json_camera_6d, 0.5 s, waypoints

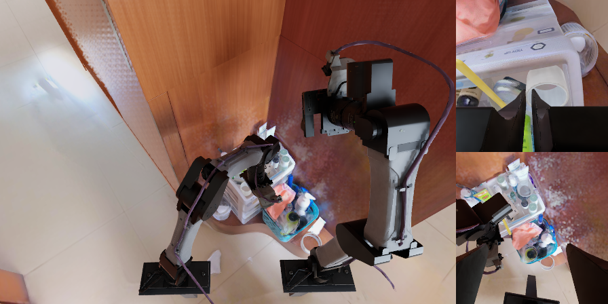R 229 -76 638, -13 -28 95, 98 -16 9, 87. L 89 127 970, 8 69 72, -90 36 -23, 6. Camera 1160, -2 -57 -82
{"right": {"position": [0.229, -0.076, 0.638], "rotation": [-0.132, -0.947, -0.292, 0.983, -0.163, 0.086], "gripper": 0.087}, "left": {"position": [0.089, 0.127, 0.970], "rotation": [0.419, 0.634, -0.650, -0.904, 0.357, -0.234], "gripper": 0.006}}

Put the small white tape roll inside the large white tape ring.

{"right": {"position": [0.229, -0.076, 0.638], "rotation": [-0.133, -0.947, -0.292, 0.983, -0.165, 0.086], "gripper": 0.087}, "left": {"position": [0.134, 0.117, 0.905], "rotation": [0.587, 0.541, -0.602, -0.785, 0.562, -0.261], "gripper": 0.000}}
